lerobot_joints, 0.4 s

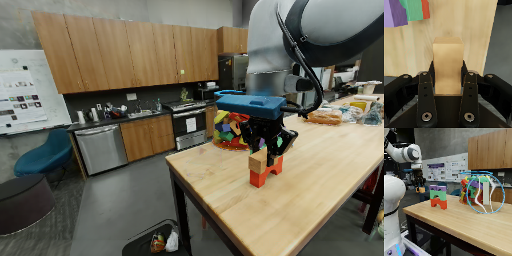R joints 3 -32 22 -149 10 121 109, 347 167 158, 2 -3 -100, -100 3 -2, 38. Camera 149 499 364, 81 -51 -29, -55 -83 -9
{"j1.pos": 3.5, "j2.pos": -32.1, "j3.pos": 21.8, "j4.pos": -149.2, "j5.pos": 9.5, "j6.pos": 121.1, "j7.pos": 109.0, "grip.pos": 43}

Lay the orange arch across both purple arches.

{"j1.pos": 0.2, "j2.pos": -33.7, "j3.pos": 12.0, "j4.pos": -138.7, "j5.pos": 6.0, "j6.pos": 107.1, "j7.pos": 98.6, "grip.pos": 0}
